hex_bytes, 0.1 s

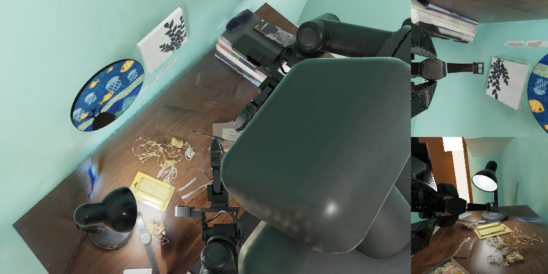R 91 824 268, -67 25 -70, 23 97 12, 41. L 35 842 234, -4 -9 100, -22 -97 -10, 36. Camera 1018, 0 96 28, 100 0 0

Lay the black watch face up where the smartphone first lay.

7FF7FE81680080080093B800800800800800800FFF
